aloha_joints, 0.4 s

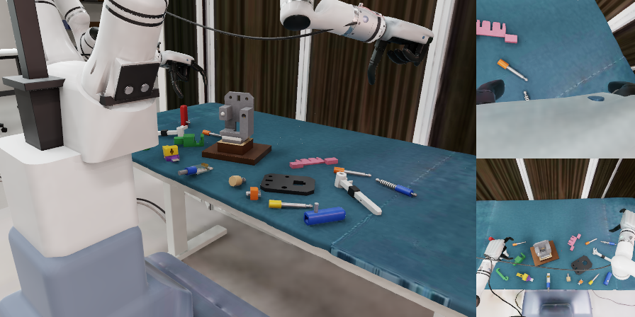R joints 52 -64 37 -103 8 80 -54, 546 -347 271, 50 29 -81, 80 -51 31, 106, tips -15 67 144, -23 161 147, -24 69 86, -40 74 73, -55 78 62. L joints -40 -64 -14 -113 40 62 28, 446 227 181, 21 -46 -86, 97 -1 24, 94, tips -10 71 141, 1 155 150, 10 72 83, 28 75 80, 45 79 71. Camera -314 -648 377, 70 63 -35, 67 -74 0
[-0.697, -1.122, -0.239, -1.978, 0.702, 1.089, 0.497, 0.89, -0.010, 0.071, 0.141, 0.001, 0.155, 0.150, 0.010, 0.072, 0.083, 0.028, 0.075, 0.080, 0.045, 0.079, 0.071, 0.909, -1.117, 0.648, -1.793, 0.134, 1.395, -0.951, 1.00, -0.015, 0.067, 0.144, -0.023, 0.161, 0.147, -0.024, 0.069, 0.086, -0.040, 0.074, 0.073, -0.055, 0.078, 0.062]

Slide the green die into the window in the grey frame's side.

[-0.676, -1.360, -0.260, -2.037, 0.469, 1.427, 0.641, 0.67, -0.011, 0.078, 0.137, 0.002, 0.146, 0.152, 0.010, 0.072, 0.083, 0.028, 0.075, 0.080, 0.045, 0.079, 0.071, 0.909, -1.117, 0.648, -1.793, 0.134, 1.395, -0.951, 1.00, -0.015, 0.067, 0.144, -0.023, 0.161, 0.147, -0.024, 0.069, 0.086, -0.040, 0.074, 0.073, -0.055, 0.078, 0.062]
